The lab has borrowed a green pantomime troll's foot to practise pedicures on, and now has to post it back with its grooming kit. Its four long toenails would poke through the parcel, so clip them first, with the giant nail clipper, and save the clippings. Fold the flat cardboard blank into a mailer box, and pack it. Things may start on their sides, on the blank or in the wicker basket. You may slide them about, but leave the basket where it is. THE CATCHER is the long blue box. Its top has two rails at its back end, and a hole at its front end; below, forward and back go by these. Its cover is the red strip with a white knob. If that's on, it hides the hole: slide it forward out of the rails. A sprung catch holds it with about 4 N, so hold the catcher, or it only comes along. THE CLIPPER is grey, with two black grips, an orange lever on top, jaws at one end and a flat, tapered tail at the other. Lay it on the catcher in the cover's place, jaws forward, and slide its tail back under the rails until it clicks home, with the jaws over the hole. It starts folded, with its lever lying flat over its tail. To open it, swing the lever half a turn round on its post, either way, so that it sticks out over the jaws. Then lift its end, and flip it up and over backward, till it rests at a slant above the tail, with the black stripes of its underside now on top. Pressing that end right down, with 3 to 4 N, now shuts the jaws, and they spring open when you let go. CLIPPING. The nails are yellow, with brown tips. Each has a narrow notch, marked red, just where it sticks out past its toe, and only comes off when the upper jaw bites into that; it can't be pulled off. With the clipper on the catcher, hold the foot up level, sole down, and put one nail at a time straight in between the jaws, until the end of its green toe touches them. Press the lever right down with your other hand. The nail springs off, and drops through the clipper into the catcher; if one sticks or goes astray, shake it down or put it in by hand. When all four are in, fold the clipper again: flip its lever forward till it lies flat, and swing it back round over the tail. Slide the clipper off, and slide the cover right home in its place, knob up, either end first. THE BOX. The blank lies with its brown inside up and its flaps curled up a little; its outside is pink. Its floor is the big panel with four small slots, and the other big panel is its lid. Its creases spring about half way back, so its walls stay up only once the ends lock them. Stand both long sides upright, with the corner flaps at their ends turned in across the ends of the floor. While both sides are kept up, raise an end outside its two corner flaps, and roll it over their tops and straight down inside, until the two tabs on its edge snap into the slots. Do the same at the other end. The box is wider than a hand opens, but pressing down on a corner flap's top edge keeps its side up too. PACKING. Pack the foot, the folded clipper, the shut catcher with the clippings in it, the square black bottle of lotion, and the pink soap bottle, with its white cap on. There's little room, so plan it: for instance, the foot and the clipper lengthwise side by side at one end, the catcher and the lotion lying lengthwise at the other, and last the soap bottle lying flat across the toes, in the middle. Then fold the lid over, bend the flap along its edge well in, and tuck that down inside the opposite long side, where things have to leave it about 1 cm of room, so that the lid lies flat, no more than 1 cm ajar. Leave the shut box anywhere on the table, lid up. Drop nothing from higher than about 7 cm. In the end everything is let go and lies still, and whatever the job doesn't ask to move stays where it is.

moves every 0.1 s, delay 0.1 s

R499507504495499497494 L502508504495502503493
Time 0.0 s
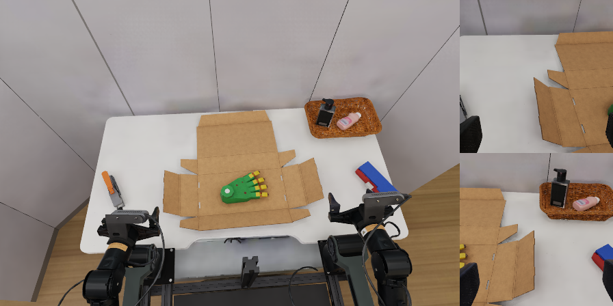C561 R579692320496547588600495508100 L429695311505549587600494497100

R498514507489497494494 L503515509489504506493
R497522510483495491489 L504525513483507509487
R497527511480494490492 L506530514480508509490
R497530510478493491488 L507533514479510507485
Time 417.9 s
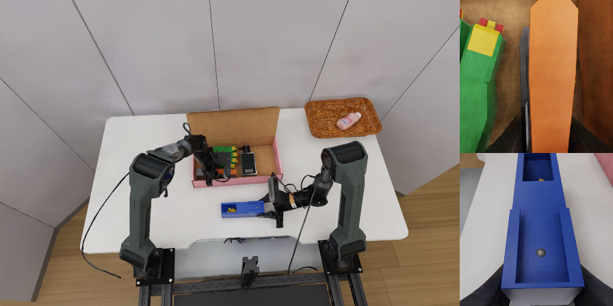C561 R519758329417556498498500600045 L480760364524597491501491400031

hold
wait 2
L500502500
L500503500
L500503500500500500514
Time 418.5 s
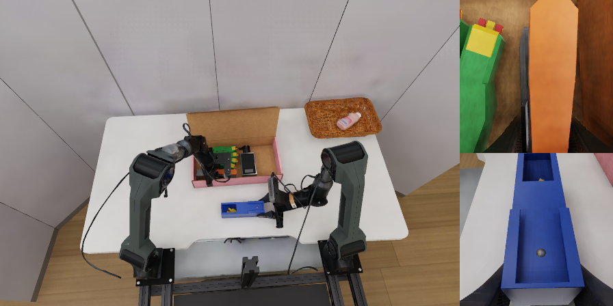C561 R519758329417556498498500600045 L480760364525597491502491400031

L500502499500500500508
L500502499499499500505
L500502499
L499502499
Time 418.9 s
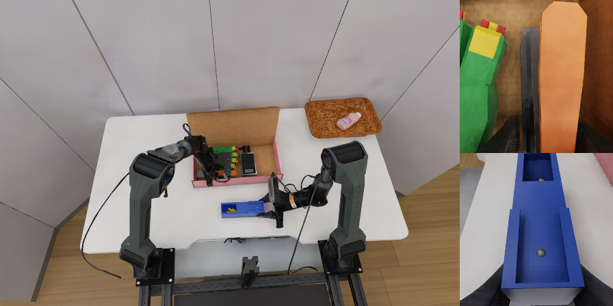C561 R519758329417556498498500600045 L480760364525596492502491400038

L499502499
L499502498
L500502498
L500502498
L499493499
L498483499
L497465499
L496449501
L490449502500497501500
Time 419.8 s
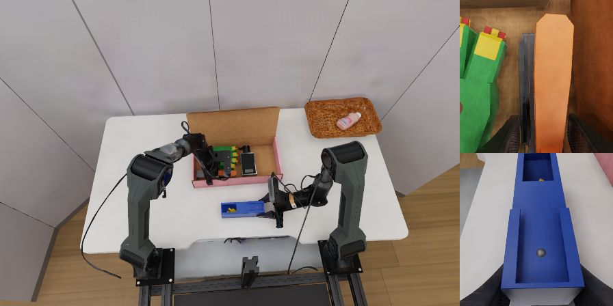C561 R519758329417556498498500600045 L480754364526596491502490401038

L483455502500494501500
L472473502500486502500
L463486503501481502500
L458495503501477503500
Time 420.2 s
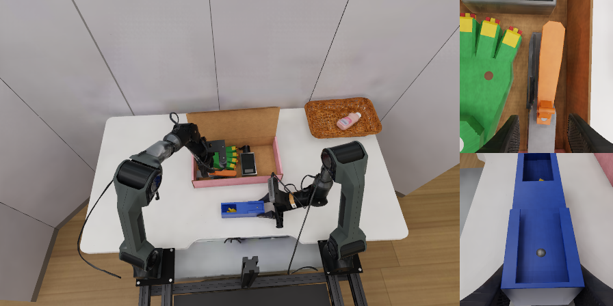C561 R519758329417556498498500600045 L475741365527596495512491401038

L457499505502475503500
L457500507503475502500
L457499507503475502500
L457499507502475502500
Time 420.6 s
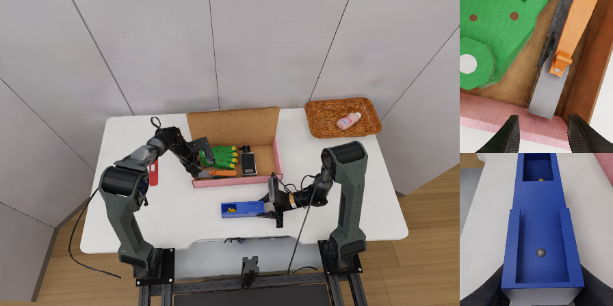C561 R519758329417556498498500600045 L461740366526597502539492408038

L458499507502474502500
L458499507502474502500
L457499507503475502500
L457499507503475502500
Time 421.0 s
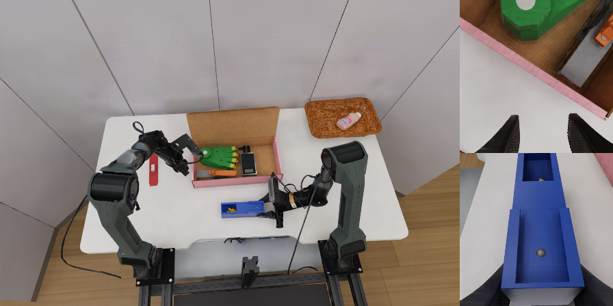C561 R519758329417556498498500600045 L448740367522597511564494424038

L457499506503475502500
L457499506502475502500
L457499506502475502500
L458500506502475502500
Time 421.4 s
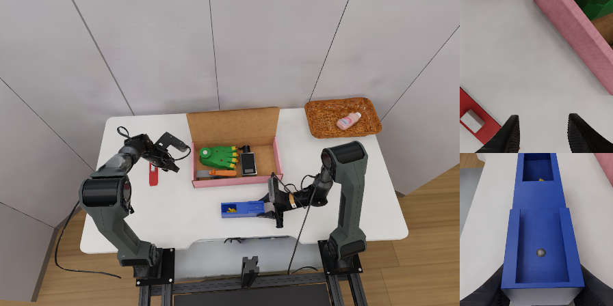C561 R519758329417556498498500600045 L434740368517597518584496445038

L461501506503477502500
L470501504502483502500
L475502504502487502500
L479502503501489502500
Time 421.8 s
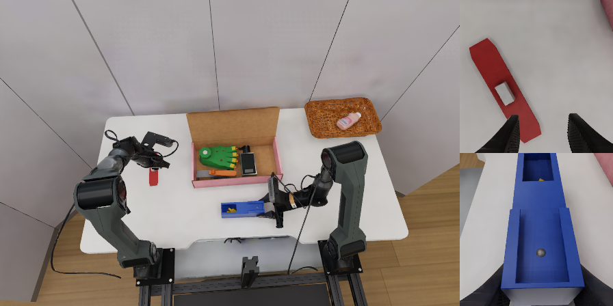C561 R519758329417556498498500600045 L422741370510597523595498467038

L481503503501489502500
L484504502501491502500
L487505501501493501500
L489507501500495501500
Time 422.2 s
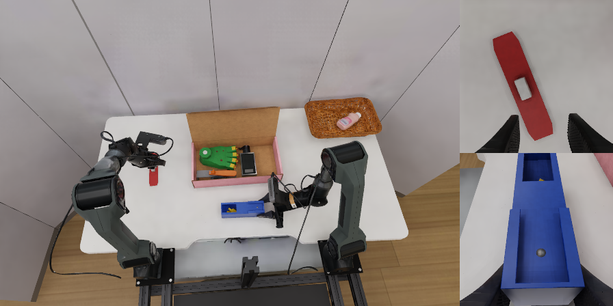C561 R519758329417556498498500600045 L417741370507596526598499478038

L490508501500496501500
L491509500500496501500
L491508500500495501500
L492507500500496501500
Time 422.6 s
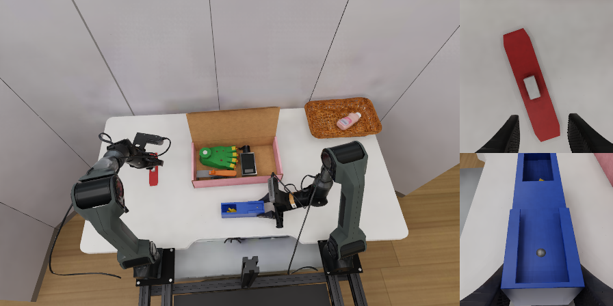C561 R519758329417556498498500600045 L415743370505596527598499483038

L494505501
L496504500
L498503500
L498503500
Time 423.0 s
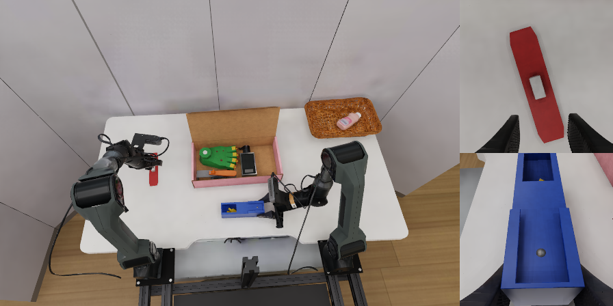C561 R519758329417556498498500600045 L413743371505596527599499486038

L498503500
L498503500
L498503500
L498503500
L498502500
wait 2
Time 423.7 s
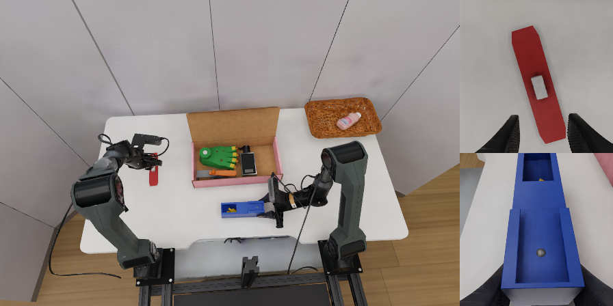C561 R519758329417556498498500600045 L413744371504596527599500486038

hold
hold
L500508503500494500500
L501515506500488500500
L502523509500482500500
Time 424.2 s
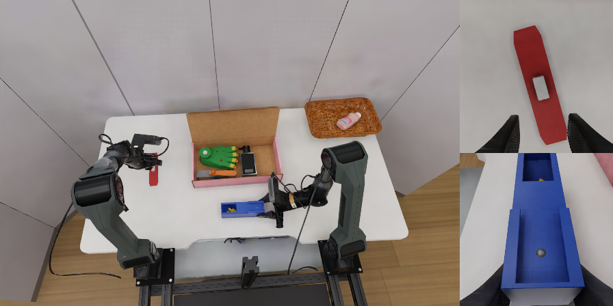C561 R519758329417556498498500600045 L413745371503596527599500490038

L503526510500480500500
L503518508500486500500
L502516507500491500500
L501515507501496501500
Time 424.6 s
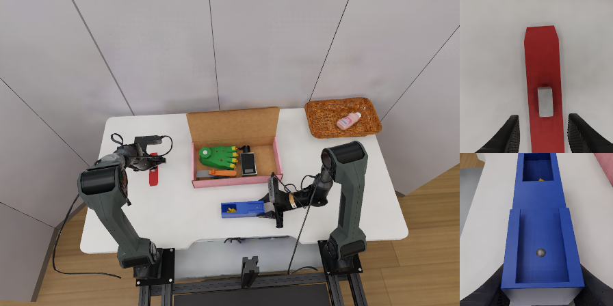C561 R519758329417556498498500600045 L413753373497597525600500509038

L502514508501497500500
L502511508
L501509507
L501507508
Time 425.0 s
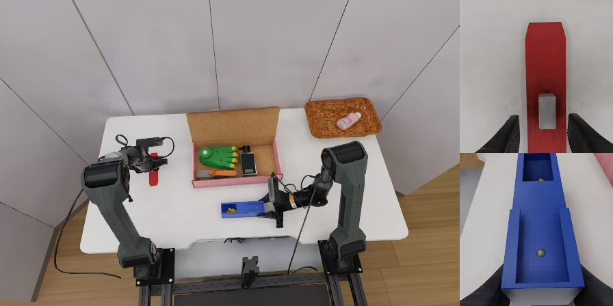C561 R519758329417556498498500600045 L413759374496597524599501513038

L501506509
L501505509
L501505508
L501503507
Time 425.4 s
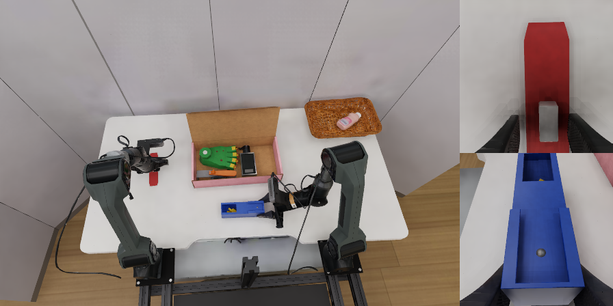C561 R519758329417556498498500600045 L413762375496597524599501513038

L502500506
L502500505
L502500505
L502500504
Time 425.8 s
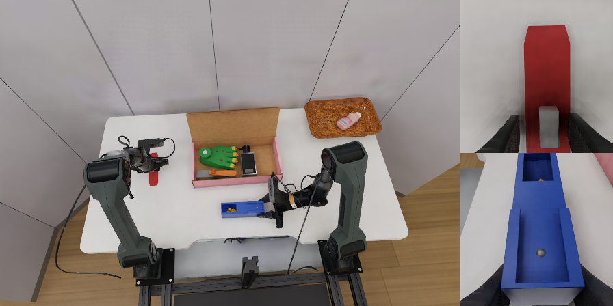C561 R519758329417556498498500600045 L412762376496597525599501513038

L502500504
L502500504
L502500504
L502500503
L502500503
L502500503
L502500502
L502500502
L502500502
L501500502
L502500502
L502500502
L501500502
L502500502
L502500502
L501500502
L502500502
L502500502
L502500502
L502500502
L502500502
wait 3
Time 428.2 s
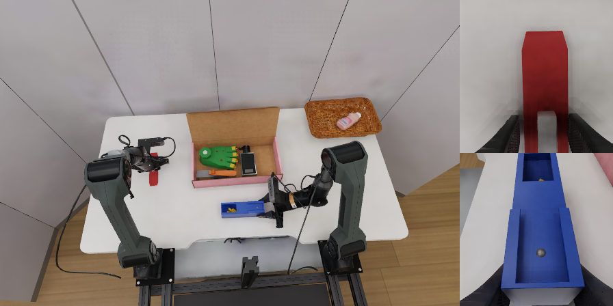C561 R519758329417556498498500600045 L413762377496596526599501513038

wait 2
L500500500500499500462
L500500500500499500462
L499500499500499500478
L499500498499500500487
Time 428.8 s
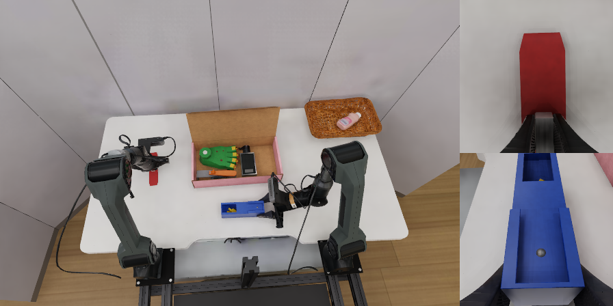C561 R519758329417556498498500600045 L413762377496596527599500513013

L500500498499500500487
L500500498500500501487
L499500498
L499500498
L499500498
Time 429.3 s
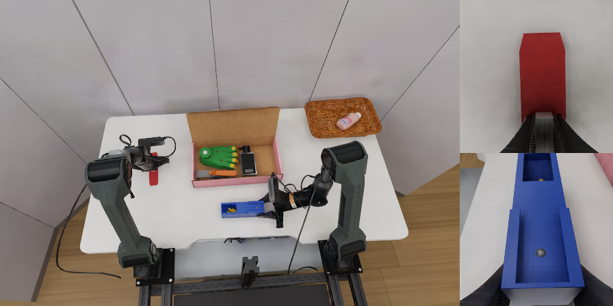C561 R519758329417556498498500600045 L413762377496596527599501514013

L499500498
L499500498
L499500498
L500501498
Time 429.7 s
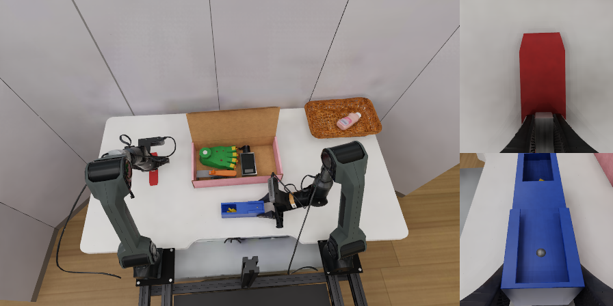C561 R519758329417556498498500600045 L413762377495596526599501514014

L500501498
hold
hold
L500501498
hold
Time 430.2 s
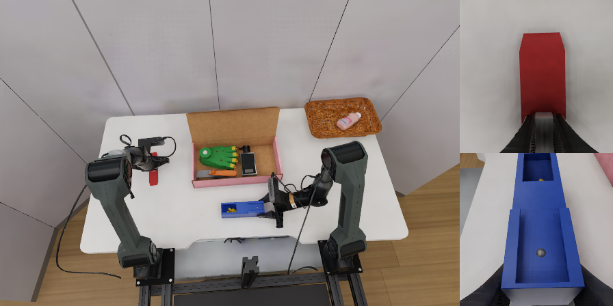C561 R519758329417556498498500600045 L413762377495596527599501514014

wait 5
L500491499
L500482499
L501466498499502500490
L503450500500503500490
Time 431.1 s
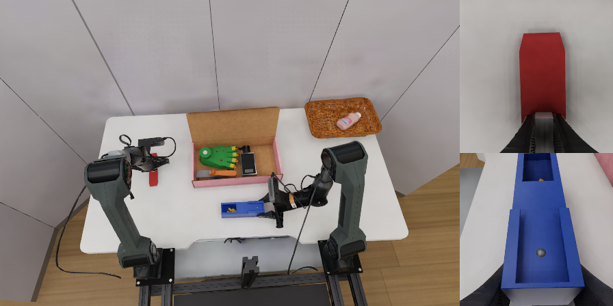C561 R519758329417556498498500600045 L413760376495597525599501514014

L508443500501507500490
L513443499502509499490
L518451496501512499490
L521459494501514499490
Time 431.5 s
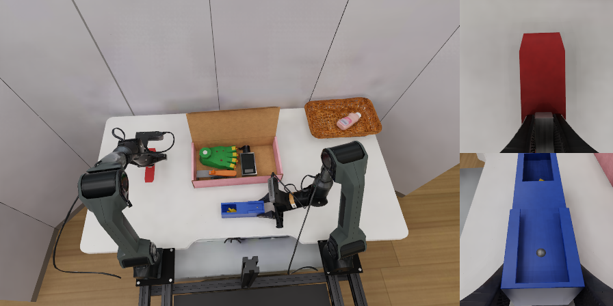C561 R519758329417556498498500600045 L415745374496597525600503505014

L525467491501517499490
L529472489501520499490
L532480487501522498490
L533486484501523498490
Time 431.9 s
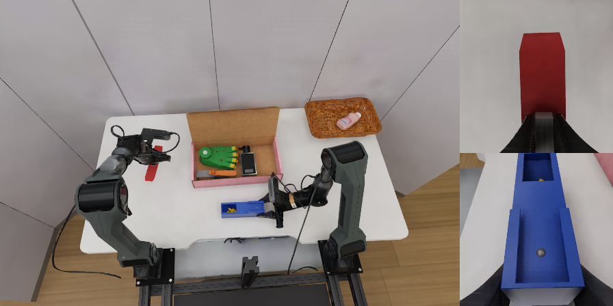C561 R519758329417556498498500600045 L423736371501597525599503484014

L533490483501523498490
L533491483501523499490
L533492483500523499490
L533492483500523499490
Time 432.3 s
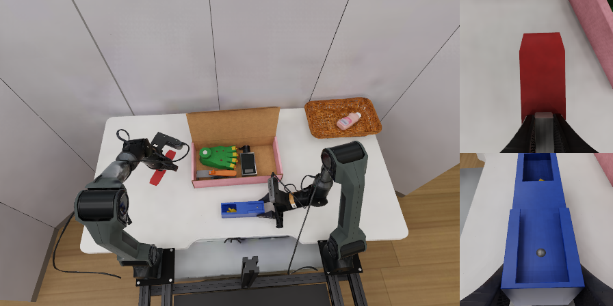C561 R519758329417556498498500600045 L433735365508597523591503458014

L533493483500523498490
L534493483500523498490
L534493483500524498490
L534492483500524498490
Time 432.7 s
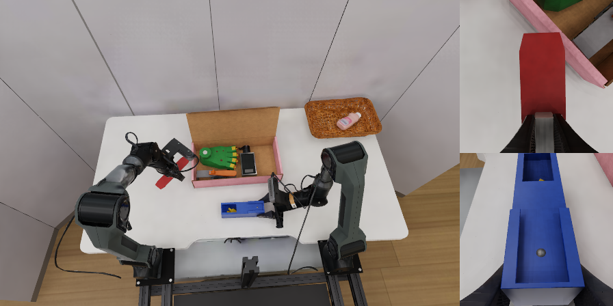C561 R519758329417556498498500600045 L443735359513597519576502435014

L533492482500523498490
L533493481500523498490
L534493481500523498490
L534493482500523498490
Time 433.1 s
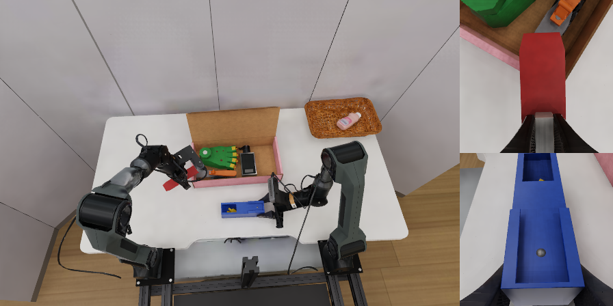C561 R519758329417556498498500600045 L453735353518597514555502417014

L534493482500523498490
L532492482500522498490
L524492488500515498490
L521492490499513498490
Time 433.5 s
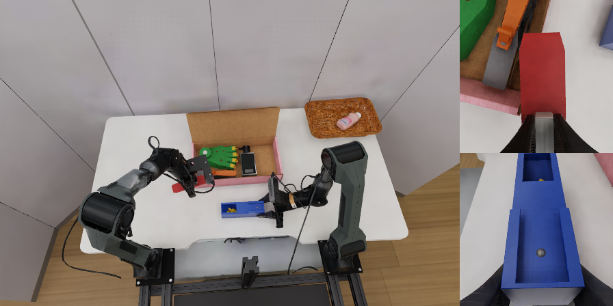C561 R519758329417556498498500600045 L462735347520598508531502405014

L521492492499512498490
L521492493500512498490
L519493494500510498490
L516494495499508498490
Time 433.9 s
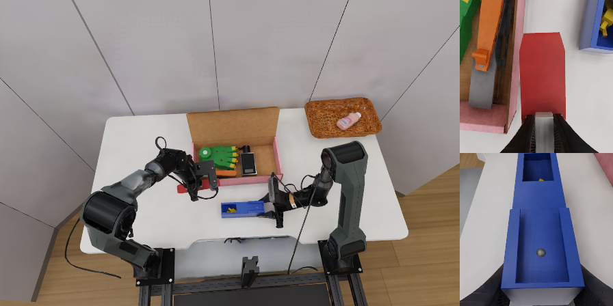C561 R519758329417556498498500600045 L467735344521598505517501402014

L515494496499507498490
L514494496499506497490
L514493496499506497490
L514493496499506497490
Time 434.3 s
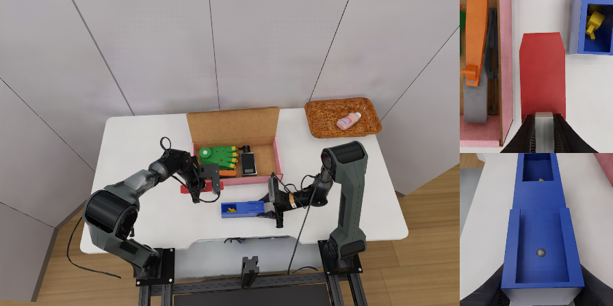C561 R519758329417556498498500600045 L470735343521598503509501400014

L513493497499505498490
L510494499499502498490
L508494501
L506494501
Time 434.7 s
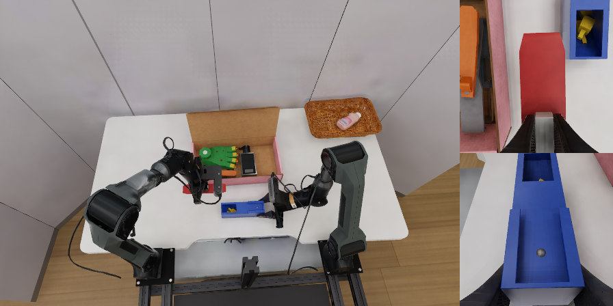C561 R519758329417556498498500600045 L472735342522598501504501400014

L506493501
L506493501
L506493501
L506493501
L506493501
L505495501
L504496501
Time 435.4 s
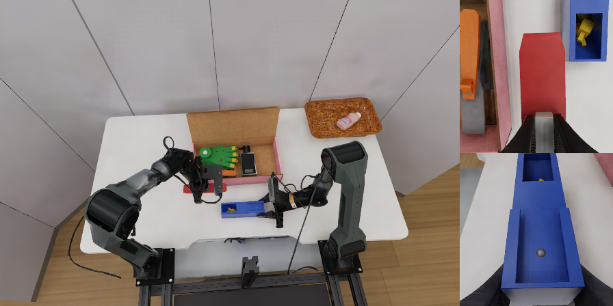C561 R519758329417556498498500600045 L473734342522597501504500400014

L502498500
hold
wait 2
L506502493
L510506485
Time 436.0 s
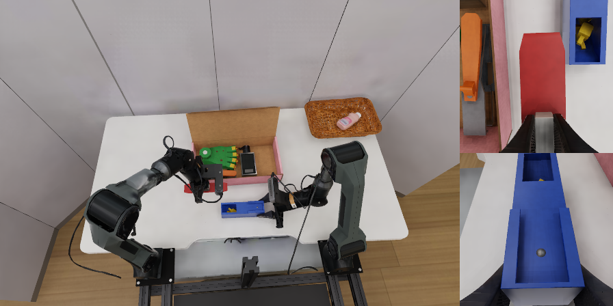C561 R519758329417556498498500600045 L473733342523597501504500400014

L515511476
L519514471501499500490
L517512476
L515514482
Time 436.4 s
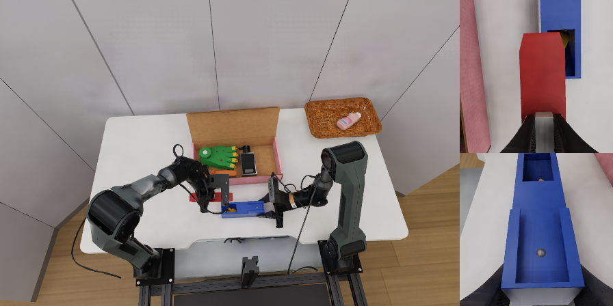C561 R519758329417556498498500600045 L479737333522598498502498400014

L512515487502498500490
L511516490
L507512495
L504513499
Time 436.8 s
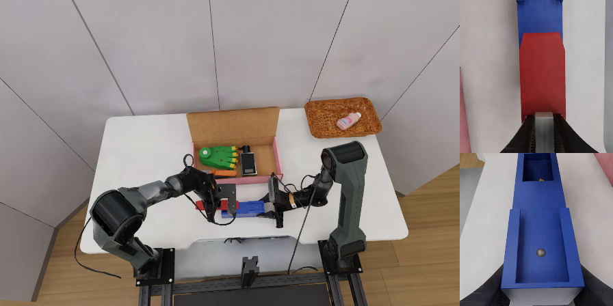C561 R519758329417556498498500600045 L483741328522598500502499400014

L502513501
L502514501
L501511501
L502509501
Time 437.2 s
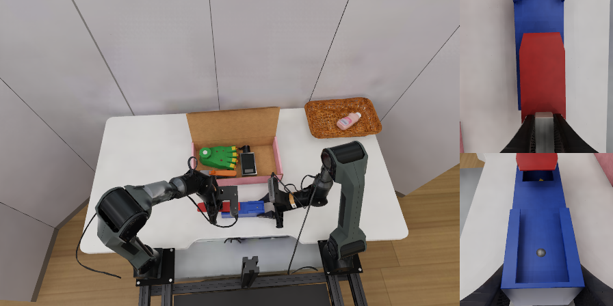C561 R519758329417556498498500600045 L484744328522598500503499400014

L503509501
L502509501
L502509501
L502510501
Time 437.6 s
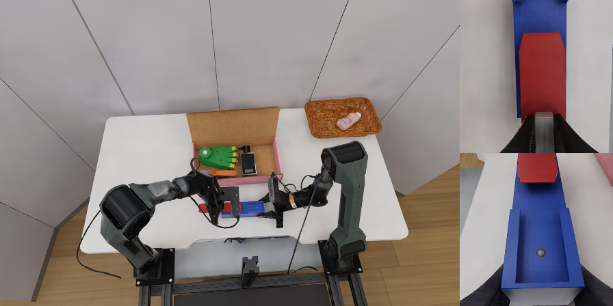C561 R519758329417556498498500600045 L485747328522598500504499400014

L502508501
L500505501
L499503501
L499503501
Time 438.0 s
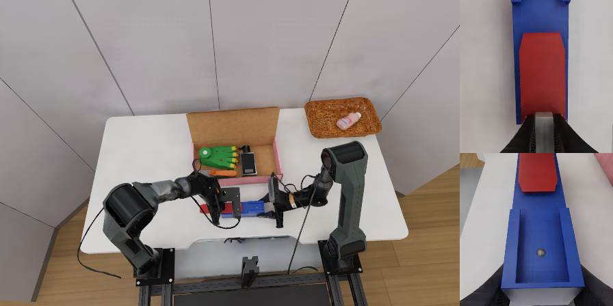C561 R519758329417556498498500600045 L486748328522598500504499400014

L499503501
L499503501
L499503501
L499503501
L499502501
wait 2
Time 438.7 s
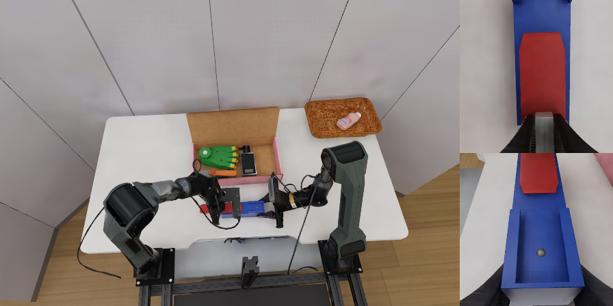C561 R519758329417556498498500600045 L486749328522598501504500400014

hold
L503501500
L507501500
L510501500
L511501500
L511501500500499499490
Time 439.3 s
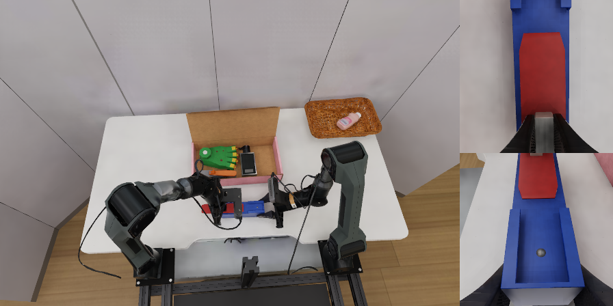C561 R519758329417556498498500600045 L488749328522598501503500400014

L511501500
L512501501500500499490
L513502501500499498490
L514502500499499497490
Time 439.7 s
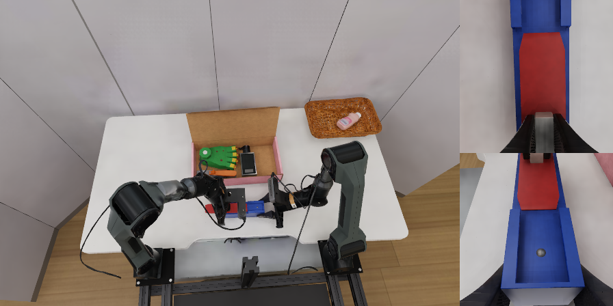C561 R519758329417556498498500600045 L491749328523597501503501400014

L515502500499499496490
L517501500
L519501500
L520500500
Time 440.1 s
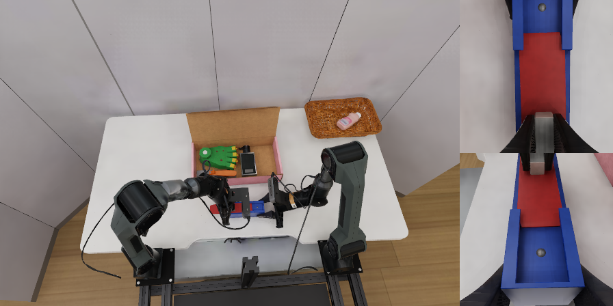C561 R519758329417556498498500600045 L496750328527596501504500400014

L520500500
L521501500
L519501500
L513501500
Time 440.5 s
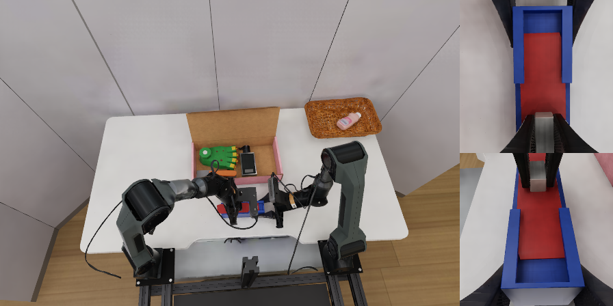C561 R519758329417556498498500600045 L502750328528596501504500400014

L511501500
L510501500
L510501500
L509501500
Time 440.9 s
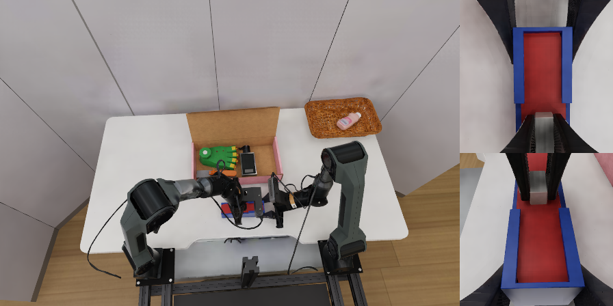C561 R519758329417556499498500600045 L505750328527596501504500400014

L508501500
L508501500
L508501500
L507501500
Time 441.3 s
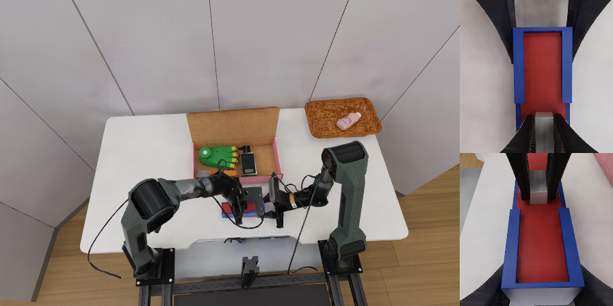C561 R519758329417556499499500600045 L506750328526596501503500400014

L504501500
L501500500
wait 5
L501500500501500500523
L501500500501500500523
L501500500500500500517
hold
L498500500
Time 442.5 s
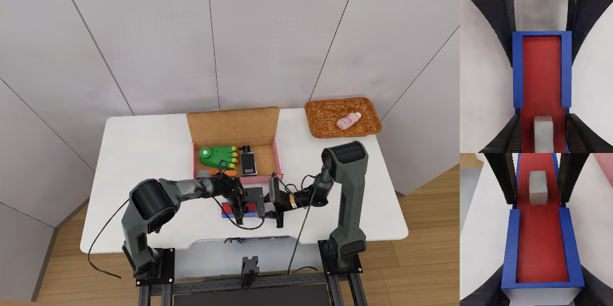C561 R519758329417556499499500600045 L507750328527596501504500400035

L498500500
hold
L498500501
L498500501
L496491500
L495483500
R500500500501499500534 L488471501500498500500
R500500500501500500534 L481461502500496500500
R499499500500500500528 L483469503501497500500
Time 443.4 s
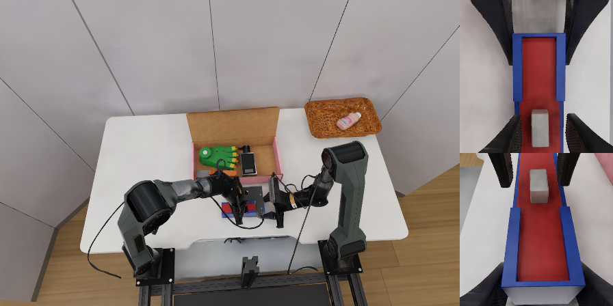C561 R519758329418557499498499600060 L506745328528596502505500400035

R497495501499501503508 L473480502501492501500
R495494502499501504500 L462487501500487501500
R495493503499502504500 L462489502501486500500
R495493502499502504500 L461489505502485499500
